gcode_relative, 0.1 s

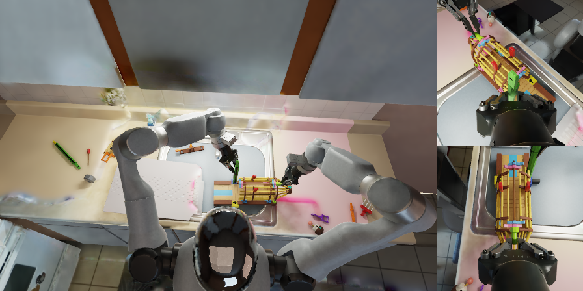R 383 -258 142, -2 26 -97, 100 6 0, 12. L 422 -45 154, -31 -39 -87, -77 64 -1, 19. Camera -95 11 1228, 52 3 -85, 6 -100 1

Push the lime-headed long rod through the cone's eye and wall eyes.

T1 G91 G1 X-0.2 Y2.2 Z0.3 A0.0 B0.0 C0.0 S0.0
T2 G91 G1 X0.0 Y0.0 Z0.0 A0.0 B0.0 C0.0 S0.0
